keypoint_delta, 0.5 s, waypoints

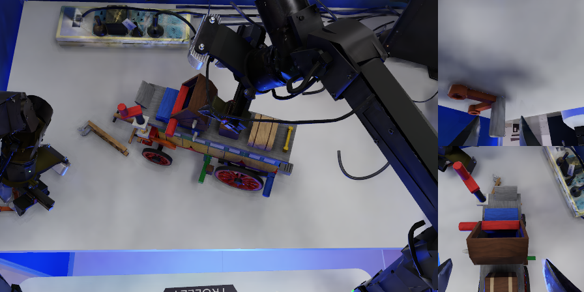R 26 580 338, -62 76 18, 30 1 95, 86. L -346 826 208, -30 86 -40, 80 0 -60, 37. Camera 856, 5 92 38, 100 -6 0

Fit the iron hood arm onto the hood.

R500500500499500496501500504 L499504499503502500496501506
